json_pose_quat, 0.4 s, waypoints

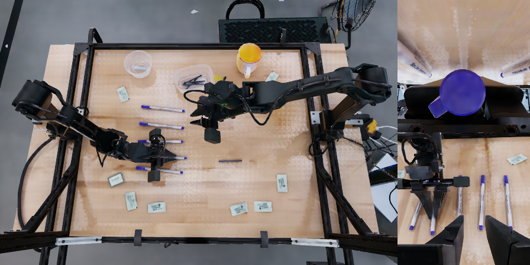R -2 5 165, 0 77 -63, 100 0 0, 20. L -93 82 16, 2 -82 -58, 100 3 0, 8. Camera -309 -17 972, 31 1 -95, 1 -100 -1
{"right": {"position": [-0.002, 0.005, 0.165], "rotation": [0.303, -0.639, -0.640, -0.302], "gripper": 0.020}, "left": {"position": [-0.093, 0.082, 0.016], "rotation": [0.330, 0.618, 0.638, -0.321], "gripper": 0.008}}

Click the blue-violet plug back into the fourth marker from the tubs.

{"right": {"rotation": [0.302, -0.639, -0.640, -0.302], "gripper": 0.021}, "left": {"position": [-0.092, 0.085, 0.011], "rotation": [0.323, 0.622, 0.640, -0.314], "gripper": 0.000}}
